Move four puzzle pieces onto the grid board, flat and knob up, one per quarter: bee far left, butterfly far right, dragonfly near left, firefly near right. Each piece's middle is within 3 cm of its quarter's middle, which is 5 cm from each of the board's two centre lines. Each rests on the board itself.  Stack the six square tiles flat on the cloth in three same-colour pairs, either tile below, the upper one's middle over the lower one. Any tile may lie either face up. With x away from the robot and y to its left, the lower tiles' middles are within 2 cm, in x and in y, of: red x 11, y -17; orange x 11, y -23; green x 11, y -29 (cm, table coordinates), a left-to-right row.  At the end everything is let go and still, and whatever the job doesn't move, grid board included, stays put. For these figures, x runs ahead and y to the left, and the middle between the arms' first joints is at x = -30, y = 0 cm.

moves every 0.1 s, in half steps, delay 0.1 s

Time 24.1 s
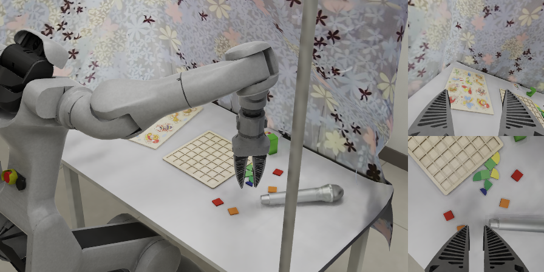C534 R531784615500600501600500507031e523665548 L423760688564535569577468445119e322719557

R532512533500510500500
R539522546500514500500
R540530547500516500500
R525522534501510501500
R518522524501508501500
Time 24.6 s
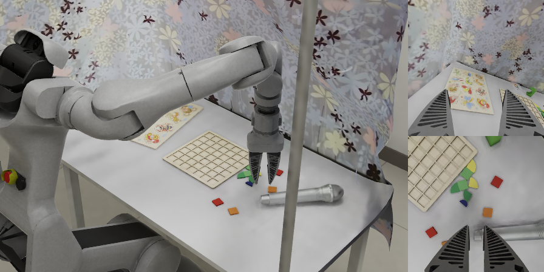C534 R541789623501600500600499495031e522668559 L423760688564535569577468445119e322719557

R524520522501508501500
R521520519501508501500
R518516516500506500500
R513514513500504500500e493506524
R510510513500504500500e494502520
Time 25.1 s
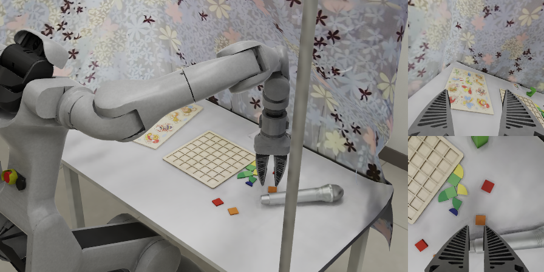C534 R546794627501600500599499489031e521673565 L423760688564535569577468445119e322719557

R507504513
R506504511501504501500
R504506507
R506506506
R506506506500502500500
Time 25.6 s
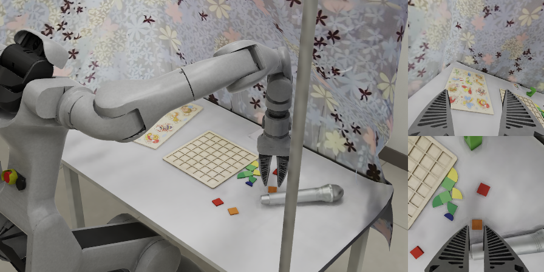C534 R549795629500600500599500486031e520675568 L423760688564535569577468445119e322719557

R506506503
hold
hold
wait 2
R499506501
R499512501
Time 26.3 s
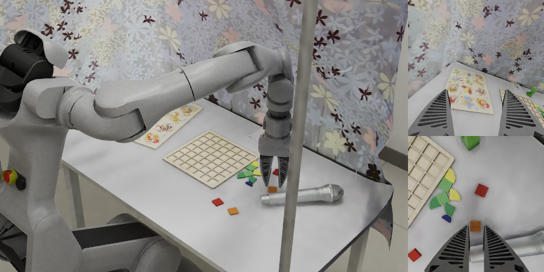C534 R550796629501600500599499485031e520676569 L423760688564535569577468445119e322719557

R497514503
R499512501
R499512501501498501500
R499510501
R501510499
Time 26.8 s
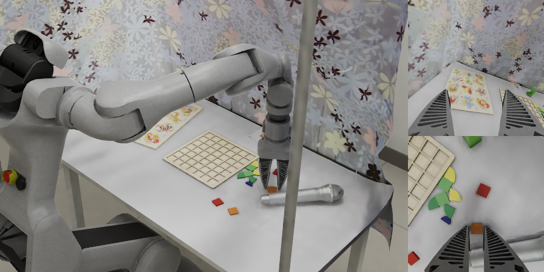C534 R549799630500600501599500486031e520678569 L423760688564535569577468445119e322719557

R503508497
R503506497
hold
hold
hold
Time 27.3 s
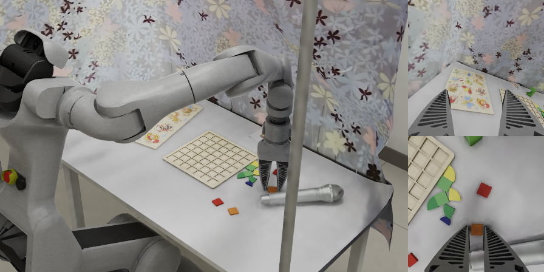C534 R549801630500600501599500486031e520679569 L423760688564535569577468445119e322719557

hold
R503500500499500499484
R501500499499500499484
R500500497500500500493
R500500497500500500495
R499500499500500500495
R499500499500500500494
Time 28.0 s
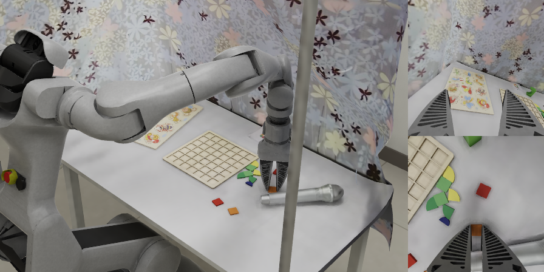C534 R549801630500600501599500486022e520679569 L423760688564535569577468445119e322719557

R499500499499500501504
hold
hold
hold
hold
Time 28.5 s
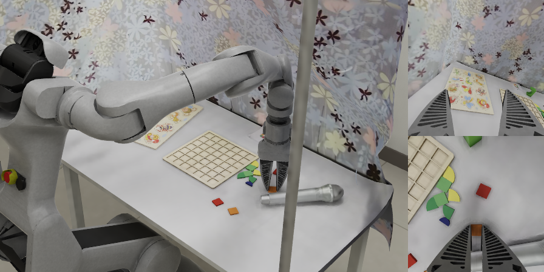C534 R549801630500600501599500486022e519679569 L423760688564535569577468445119e322719557

hold
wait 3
R500478506500498500500
R498456513500494500500
R482450496501488499500
R465456470501484499500
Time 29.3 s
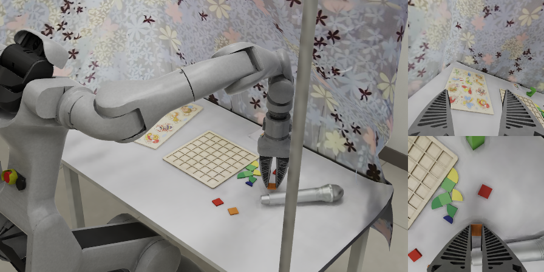C534 R548797630499600500599501489022e519676569 L423760688564535569577468445119e322719557

R461462460501486499500
R450450460504484499500
R437438455503480500500
R437450458504482501500
R444472460503484500500
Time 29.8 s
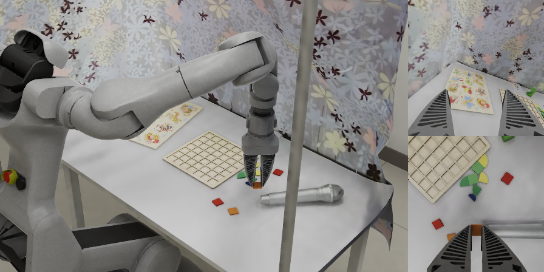C534 R535787618500600499600500505022e522663555 L423760688564535569577468445119e322719557

R447486460503486500500
R445502464503486500500
R447516468503486500500
R451522475503486500500
R472512491503492500500
